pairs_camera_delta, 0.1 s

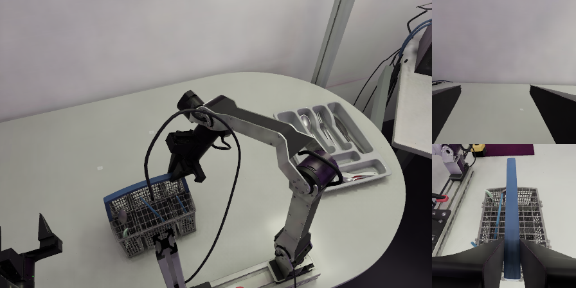R -115 84 807, -59 70 40, -40 -68 61, 17. L -434 180 688, -34 -71 62, 94 -27 21, 89. Camera 867, 0 -66 -75

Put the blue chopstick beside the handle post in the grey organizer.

R: position x=-6 y=-5 z=+3 rotation rx=-0.1 ry=-0.2 rz=-0.1 grip=-17
